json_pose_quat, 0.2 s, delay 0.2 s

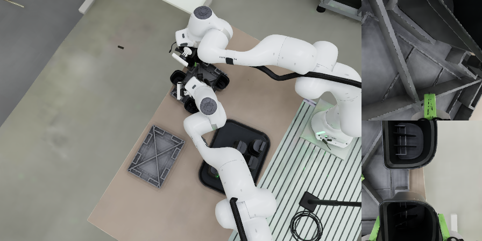R 744 -273 106, 2 16 -99, 100 -10 0, 62. L 663 -220 40, 35 -47 -81, 49 -64 59, 0. Camera 465 289 1528, 11 -19 -97, -86 -51 0
{"right": {"position": [0.744, -0.273, 0.106], "rotation": [0.052, -0.738, -0.670, -0.060], "gripper": 0.062}, "left": {"position": [0.663, -0.220, 0.040], "rotation": [0.296, 0.901, 0.303, 0.097], "gripper": 0.000}}

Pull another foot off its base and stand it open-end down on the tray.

{"right": {"position": [0.743, -0.272, 0.157], "rotation": [0.065, -0.743, -0.663, -0.065], "gripper": 0.022}, "left": {"position": [0.663, -0.220, 0.052]}}
